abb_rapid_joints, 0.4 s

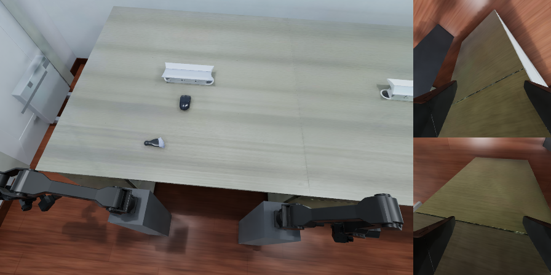R joints -92 122 32 13 -24 88, 63 -580 -122, 40 -21 -89, 0 97 -23, 86. L joints 91 149 104 -63 19 -43, 53 703 -97, 33 -28 -90, 68 73 2, 86. Camera -140 -9 925, 46 3 -89, 9 -100 1
T_ROB_R: MoveAbsJ [-91.8,121.9,31.8,12.8,-24.3,88.0], vmax, fine, tool0;
T_ROB_R: g_MoveTo 86.0;
T_ROB_L: MoveAbsJ [90.8,149.1,104.2,-62.6,19.3,-43.3], vmax, fine, tool0;
T_ROB_L: g_MoveTo 85.6;

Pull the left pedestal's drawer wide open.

T_ROB_L: MoveAbsJ [91.1,158.1,111.5,-63.9,22.4,-44.4], vmax, fine, tool0;
T_ROB_L: g_MoveTo 86.0;
